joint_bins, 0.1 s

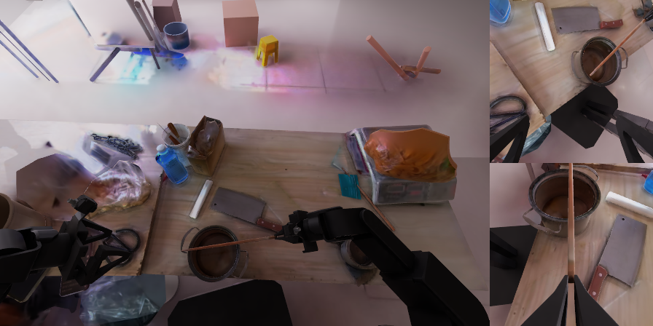R joints -29 70 23 -112 -90 53 61, 415 -238 143, 11 73 -67, 99 -11 4, 6. L joints 99 -56 -75 117 120 19 -75, 475 147 261, 6 -53 -84, -71 -62 34, 92. Torso joints 140. Base. Camera 354 -120 745, 46 -12 -88, -24 -97 1

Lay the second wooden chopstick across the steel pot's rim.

117 117 138 130 125 126 136 0 128 128 128 128 128 128 128 233 128 128 128 128
